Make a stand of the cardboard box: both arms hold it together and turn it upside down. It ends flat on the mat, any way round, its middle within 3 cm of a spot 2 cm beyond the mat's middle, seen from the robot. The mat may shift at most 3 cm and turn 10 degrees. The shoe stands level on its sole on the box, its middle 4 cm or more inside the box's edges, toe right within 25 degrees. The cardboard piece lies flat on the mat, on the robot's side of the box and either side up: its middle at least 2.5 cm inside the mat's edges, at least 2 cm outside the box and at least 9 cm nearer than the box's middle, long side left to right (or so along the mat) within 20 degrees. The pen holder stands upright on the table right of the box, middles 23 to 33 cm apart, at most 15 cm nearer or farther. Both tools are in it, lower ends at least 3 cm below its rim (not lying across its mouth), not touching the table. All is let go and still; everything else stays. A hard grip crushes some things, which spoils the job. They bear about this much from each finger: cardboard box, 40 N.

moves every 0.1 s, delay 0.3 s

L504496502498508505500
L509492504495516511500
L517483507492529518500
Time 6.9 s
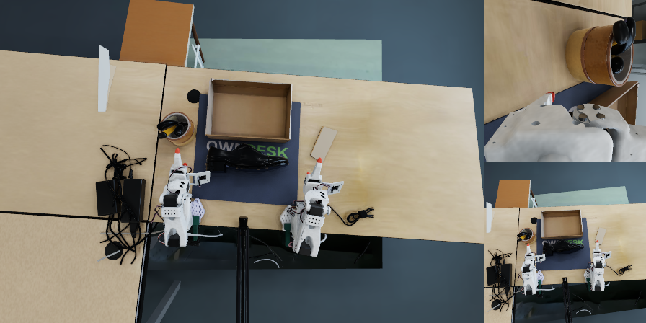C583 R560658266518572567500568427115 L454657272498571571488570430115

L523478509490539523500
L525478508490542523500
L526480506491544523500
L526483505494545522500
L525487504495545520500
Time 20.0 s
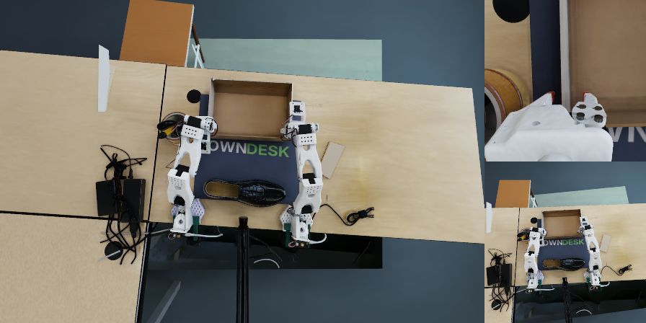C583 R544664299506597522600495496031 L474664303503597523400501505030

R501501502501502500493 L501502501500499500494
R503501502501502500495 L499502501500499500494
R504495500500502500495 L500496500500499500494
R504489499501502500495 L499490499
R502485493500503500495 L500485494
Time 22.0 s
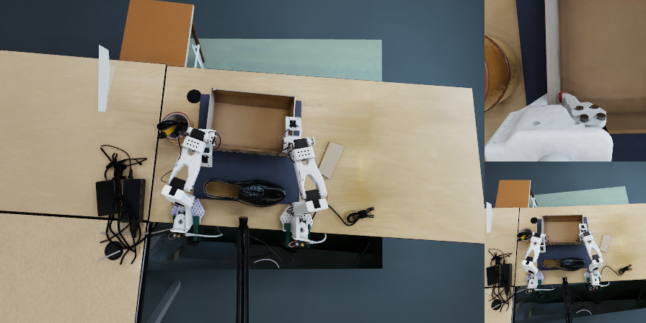C583 R540662285505599515600495494005 L477662291503598517400501509005

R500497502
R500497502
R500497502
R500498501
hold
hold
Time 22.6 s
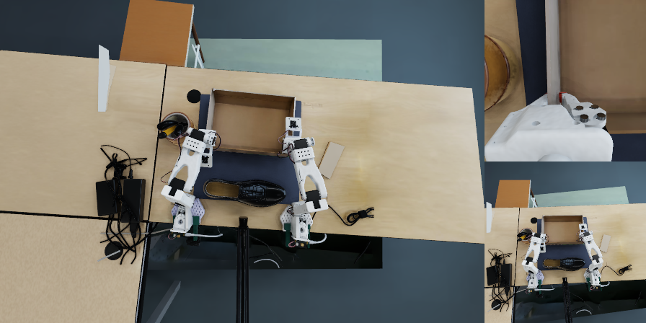C583 R540662285505599515600496493005 L477662291503598518400501509005

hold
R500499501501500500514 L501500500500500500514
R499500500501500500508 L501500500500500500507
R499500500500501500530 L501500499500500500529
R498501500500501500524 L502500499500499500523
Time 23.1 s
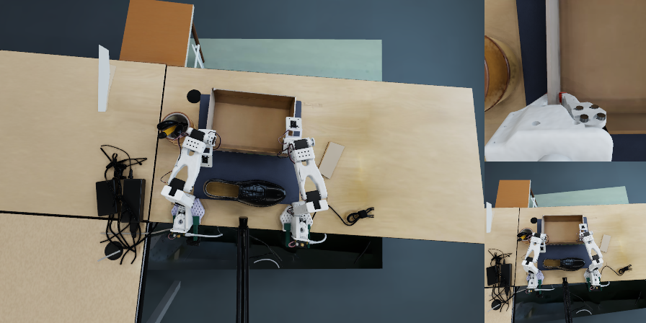C583 R540662285505599516600496493006 L477662291503598518400502508006

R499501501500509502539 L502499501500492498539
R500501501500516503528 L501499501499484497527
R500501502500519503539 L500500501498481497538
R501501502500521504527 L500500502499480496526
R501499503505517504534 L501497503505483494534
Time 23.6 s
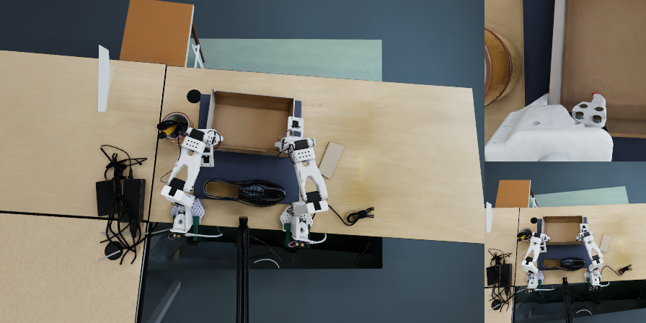C583 R540662285505598517598498482050 L476662291503598518400504497051

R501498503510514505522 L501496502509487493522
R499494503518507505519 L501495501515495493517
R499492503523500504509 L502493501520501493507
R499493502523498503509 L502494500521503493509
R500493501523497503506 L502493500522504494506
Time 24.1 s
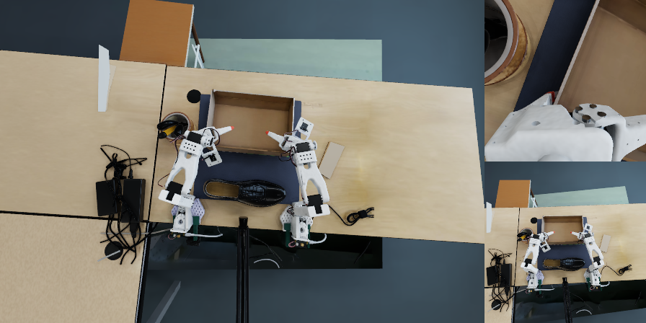C583 R541661287503596527588510453100 L475660294506595530407516468101

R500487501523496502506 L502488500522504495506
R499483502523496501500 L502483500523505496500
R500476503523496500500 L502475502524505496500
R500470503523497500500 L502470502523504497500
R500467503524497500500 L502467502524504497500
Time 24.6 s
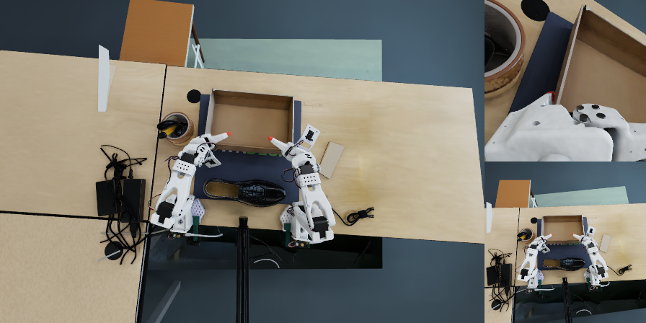C583 R541655289496575566587535466113 L475655295518573566410539481112

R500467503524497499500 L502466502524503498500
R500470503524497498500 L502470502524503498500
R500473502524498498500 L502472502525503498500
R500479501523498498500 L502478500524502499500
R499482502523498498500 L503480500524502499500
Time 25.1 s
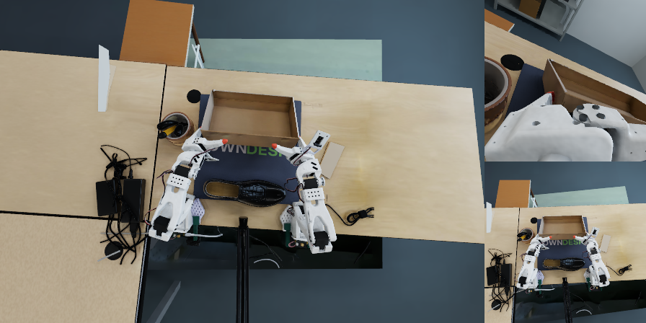C583 R541638291492539592589545489114 L475638297525537590412547505113

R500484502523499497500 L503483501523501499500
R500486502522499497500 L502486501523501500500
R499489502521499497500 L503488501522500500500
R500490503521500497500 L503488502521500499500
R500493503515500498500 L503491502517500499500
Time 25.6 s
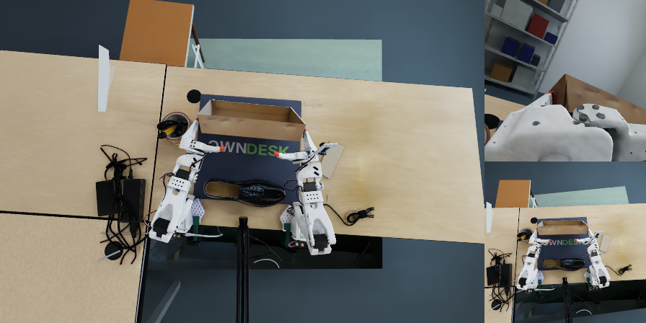C583 R541625292489491599590541514114 L475624297527489596414542529113

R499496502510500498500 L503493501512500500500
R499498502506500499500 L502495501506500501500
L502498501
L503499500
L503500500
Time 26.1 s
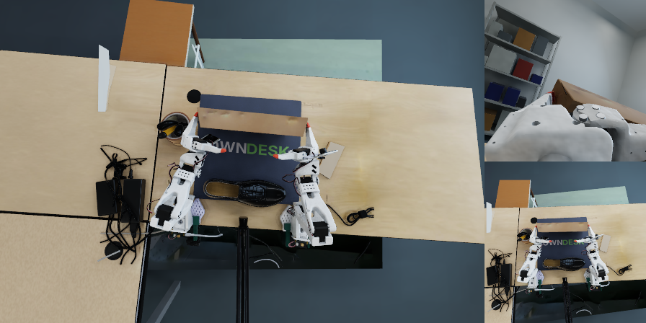C583 R541620292489463592591533525114 L475619298525461588414533539113

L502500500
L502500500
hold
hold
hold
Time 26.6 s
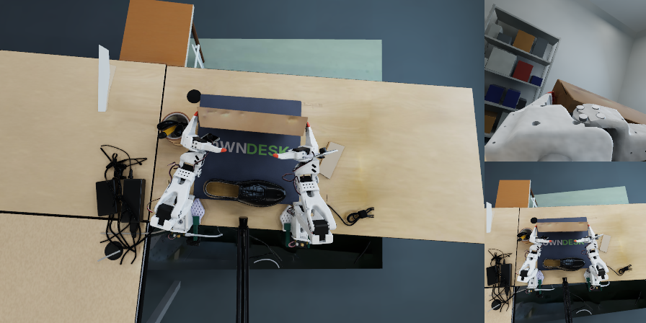C583 R541620293489462592591532525114 L475619298525460588413532539113

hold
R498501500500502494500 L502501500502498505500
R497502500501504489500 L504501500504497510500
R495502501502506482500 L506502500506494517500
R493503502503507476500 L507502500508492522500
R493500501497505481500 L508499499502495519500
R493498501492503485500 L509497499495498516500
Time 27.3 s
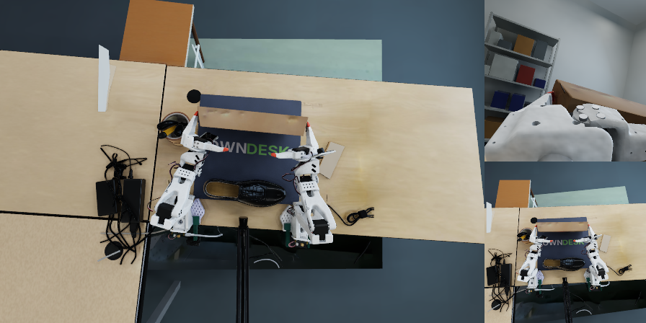C583 R541621293488462592596519520114 L476620298525460588408519535113

R493493500486500493500 L508493498487501510500
R493490499481498501500 L507489497482503503500
R494491499480498503500 L508488496481504500500
R494492499479499503500 L508490497479504500500
R495495499477500503500 L508493497478503500500
